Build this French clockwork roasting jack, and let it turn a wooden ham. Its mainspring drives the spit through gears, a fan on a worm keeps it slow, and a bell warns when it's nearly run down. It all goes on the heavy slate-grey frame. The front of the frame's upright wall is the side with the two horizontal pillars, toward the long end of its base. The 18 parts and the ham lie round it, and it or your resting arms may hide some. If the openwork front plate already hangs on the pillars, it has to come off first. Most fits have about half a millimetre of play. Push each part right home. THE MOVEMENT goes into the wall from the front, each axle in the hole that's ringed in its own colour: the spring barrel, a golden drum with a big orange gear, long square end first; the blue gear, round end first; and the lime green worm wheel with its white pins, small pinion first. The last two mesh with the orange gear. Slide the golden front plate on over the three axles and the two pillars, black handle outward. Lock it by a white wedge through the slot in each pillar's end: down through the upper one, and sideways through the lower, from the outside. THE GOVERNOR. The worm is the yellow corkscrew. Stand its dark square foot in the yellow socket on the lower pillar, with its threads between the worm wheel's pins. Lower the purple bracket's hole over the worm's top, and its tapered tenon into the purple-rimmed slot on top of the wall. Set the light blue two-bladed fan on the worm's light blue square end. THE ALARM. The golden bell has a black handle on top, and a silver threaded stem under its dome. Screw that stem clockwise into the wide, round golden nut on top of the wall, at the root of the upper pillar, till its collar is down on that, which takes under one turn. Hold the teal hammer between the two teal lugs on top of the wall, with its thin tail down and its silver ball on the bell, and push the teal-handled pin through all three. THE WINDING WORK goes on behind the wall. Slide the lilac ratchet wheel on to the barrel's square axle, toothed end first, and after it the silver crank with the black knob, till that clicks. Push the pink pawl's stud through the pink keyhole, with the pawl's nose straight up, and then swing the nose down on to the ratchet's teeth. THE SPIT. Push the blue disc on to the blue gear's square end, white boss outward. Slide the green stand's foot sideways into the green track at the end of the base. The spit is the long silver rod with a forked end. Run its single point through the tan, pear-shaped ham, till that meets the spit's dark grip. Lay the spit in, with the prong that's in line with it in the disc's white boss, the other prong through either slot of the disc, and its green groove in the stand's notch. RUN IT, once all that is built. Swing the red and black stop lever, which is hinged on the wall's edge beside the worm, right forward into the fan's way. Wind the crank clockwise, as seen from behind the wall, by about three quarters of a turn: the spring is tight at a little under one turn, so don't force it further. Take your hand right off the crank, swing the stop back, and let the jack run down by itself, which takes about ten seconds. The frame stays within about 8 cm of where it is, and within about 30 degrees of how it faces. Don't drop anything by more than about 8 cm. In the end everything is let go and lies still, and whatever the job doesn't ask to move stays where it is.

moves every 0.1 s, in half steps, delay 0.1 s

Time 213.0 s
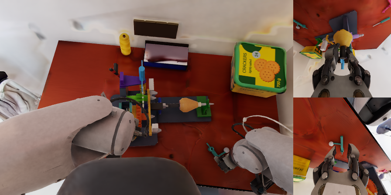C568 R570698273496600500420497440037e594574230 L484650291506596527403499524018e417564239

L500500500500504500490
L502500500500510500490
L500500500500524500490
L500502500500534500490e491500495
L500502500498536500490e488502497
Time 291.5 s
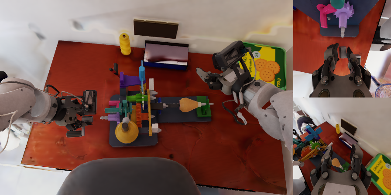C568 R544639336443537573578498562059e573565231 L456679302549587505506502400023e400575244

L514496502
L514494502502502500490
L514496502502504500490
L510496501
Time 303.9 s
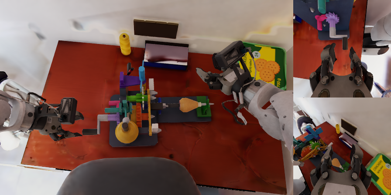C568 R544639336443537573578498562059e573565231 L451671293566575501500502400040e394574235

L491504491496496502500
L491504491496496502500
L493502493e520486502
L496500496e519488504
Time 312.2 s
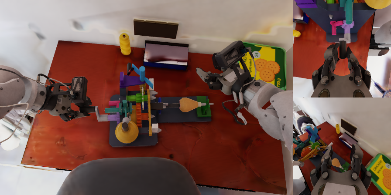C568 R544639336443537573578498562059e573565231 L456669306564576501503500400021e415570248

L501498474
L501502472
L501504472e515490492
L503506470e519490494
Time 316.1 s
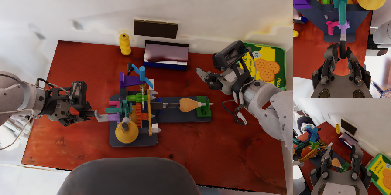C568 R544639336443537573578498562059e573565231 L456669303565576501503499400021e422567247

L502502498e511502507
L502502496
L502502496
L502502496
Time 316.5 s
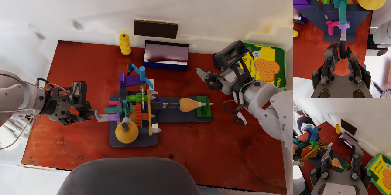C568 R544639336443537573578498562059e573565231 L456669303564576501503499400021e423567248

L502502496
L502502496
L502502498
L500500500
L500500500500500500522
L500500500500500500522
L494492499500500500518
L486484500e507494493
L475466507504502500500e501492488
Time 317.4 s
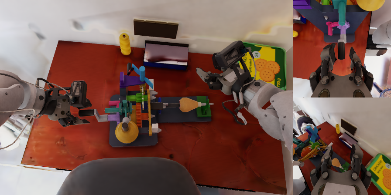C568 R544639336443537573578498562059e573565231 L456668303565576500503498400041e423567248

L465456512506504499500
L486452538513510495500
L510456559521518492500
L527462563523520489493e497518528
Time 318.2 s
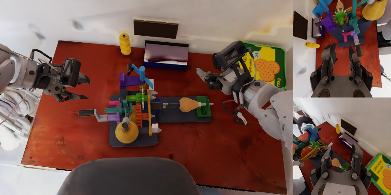C568 R544639336443537573578498562059e573565231 L458653318572569503485520403035e420571252

L518484540517514494500
L518488536517516494500
L523488542523522491500
L529490543527524491500
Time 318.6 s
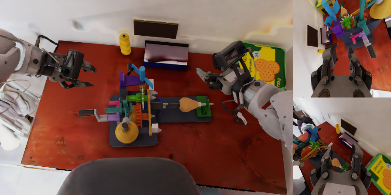C568 R544639336443537573578498562059e573565231 L463650327577564503474535410032e419575257

L526496537527524493500
L523502530528524495500e477538529
L523508524528524495500e475538525
L524508521527524493500
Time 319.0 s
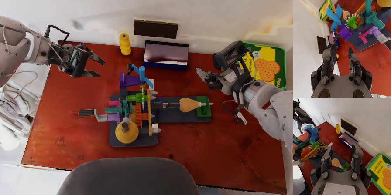C568 R544639336443537573578498562059e573565231 L468650334580560501461554425032e417582263

L524512517527526493500
L522514516528524495500
L522516516528524497500
L524514516528524497500e497538525
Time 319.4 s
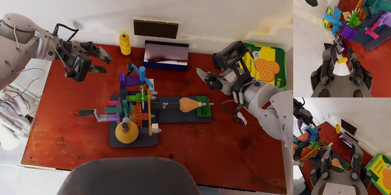C568 R544639336443537573578498562059e573565231 L472652338583556499452569446032e416589268

L522516516528524495500e495542525
L520512518525522493500
L518512514522520496500
L515510510518516498500
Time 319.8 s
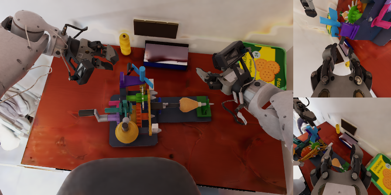C568 R544639336443537573578498562059e573565231 L476654342584553496448580469032e417595273

L511510509514512498500
L509508507512510499500
L509508507512510499500e495524509
L507508507512510499500e495524509
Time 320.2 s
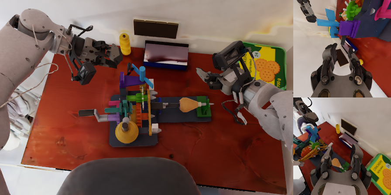C568 R544639336443537573578498562059e573565231 L479656344585553493447583483032e419600275

L505502508508506497500
L502506504506506499500
L506506503508508501500
L504506504506504501500
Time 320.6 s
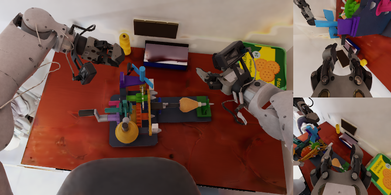C568 R544639336443537573578498562059e573565231 L480657345585552492448585491032e419603277

hold
hold
L496502500
L496502500
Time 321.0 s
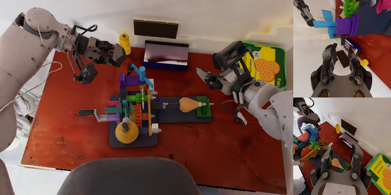C568 R544639336443537573578498562059e573565231 L481657345585552492447585493032e420604277

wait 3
L518510502
L534520502
L542524497
L538520496
L522510496500500498469
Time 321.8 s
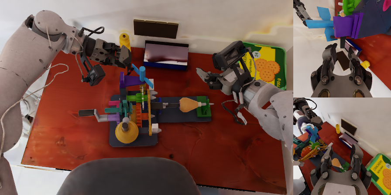C568 R544639336443537573578498562059e573565231 L486660346585553493447584493032e422605278

L510504497500500498469
L502500500500500500481
L500500500500500500486
L500500500500500500486e488508499
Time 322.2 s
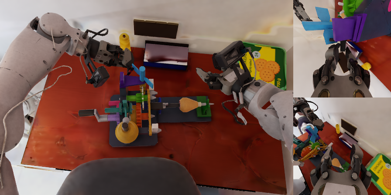C568 R544639336443537573578498562059e573565231 L488661345585552493447585493015e423605278

L500500500500500500486e488508499
L492496499
L482494500
L472492499
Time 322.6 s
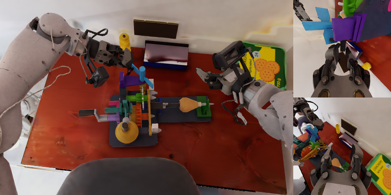C568 R544639336443537573578498562059e573565231 L488661345585552493448585493015e421605278

L464492498
L462498498
L464502500
L464508500
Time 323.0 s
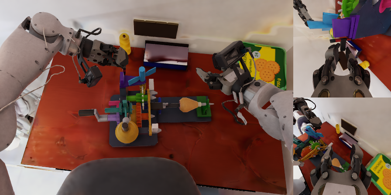C568 R544639336443537573578498562059e573565231 L483660345586551493448585493016e419605277

L462514500
L466516500e474516497
L472518499e476516499
L482516500
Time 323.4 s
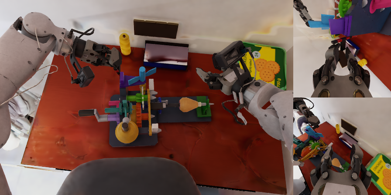C568 R544639336443537573578498562059e573565231 L478660345586551492449586494015e416606277

L488516499
L490516499498500504515
L492514501498500504515
L492514501498500504512
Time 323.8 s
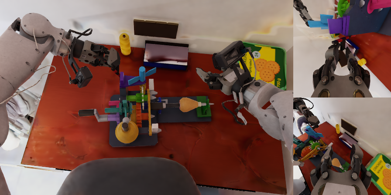C568 R544639336443537573578498562059e573565231 L477661345586551492448585494021e415607277

L498506500
L498504500
hold
hold
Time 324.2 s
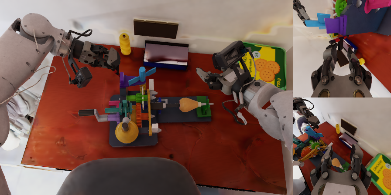C568 R544639336443537573578498562059e573565231 L476662345585552492448585493028e414607277

L488496501
L478490502
L466482504
L466480506
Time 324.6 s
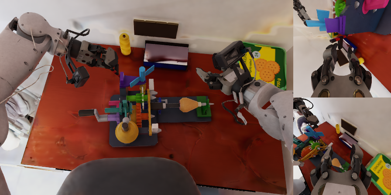C568 R544639336443537573578498562059e573565231 L473661345585552492447585493028e414608277

L470480505
L478484504
L482486504
L484488504
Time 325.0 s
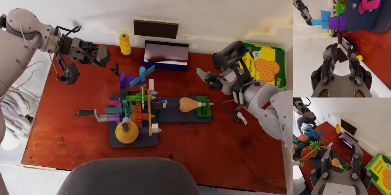C568 R544639336443537573578498562059e573565231 L468658346585552492447585493028e412608276

L486490504e488506497
L488490503e486506498
L492486503
L490486501
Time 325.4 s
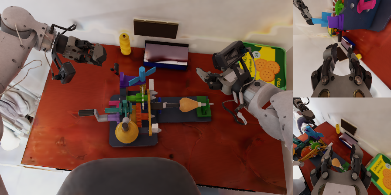C568 R544639336443537573578498562059e573565231 L465657346584553492447584493028e411609276

L492490501
L498492500
L502494500
L500494502
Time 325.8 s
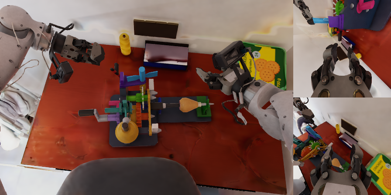C568 R544639336443537573578498562059e573565231 L464656346584553492447584493028e409610276

L500494502
L500494500e504492500
L500496500e506490499
hold
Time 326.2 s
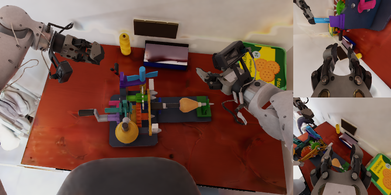C568 R544639336443537573578498562059e573565231 L464656346585552493447585493028e409610276

hold
hold
hold
hold
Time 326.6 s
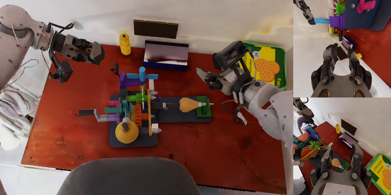C568 R544639336443537573578498562059e573565231 L464655346585552492447585493028e409610276

Le504492500
Le506492499
Le506492499
Le506492499
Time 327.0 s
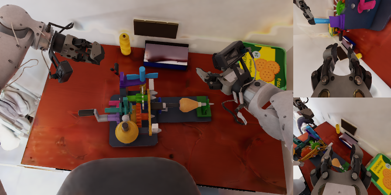C568 R544639336443537573578498562059e573565231 L464655346585552492447585493028e409611276

Le506490499
Le506490499
hold
hold
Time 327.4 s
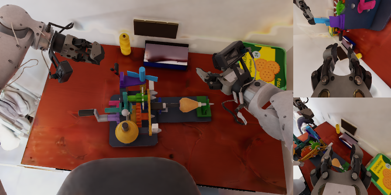C568 R544639336443537573578498562059e573565231 L464655346585552492447585493028e409611276

hold
hold
hold
hold
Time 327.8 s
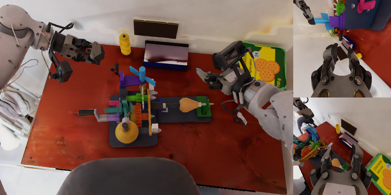C568 R544639336443537573578498562059e573565231 L464655346585552492447585493028e409611276

hold
hold
hold
hold
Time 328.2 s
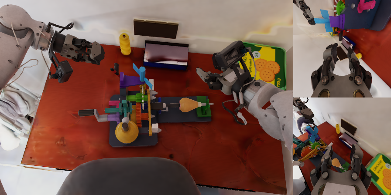C568 R544639336443537573578498562059e573565231 L464655346585552492447585493028e409611276

hold
hold
hold
hold
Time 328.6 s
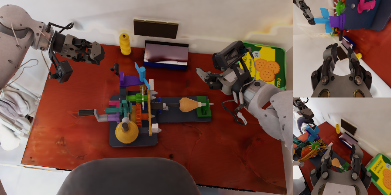C568 R544639336443537573578498562059e573565231 L464655346585552492447585493028e409611276

hold
hold
hold
hold
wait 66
done
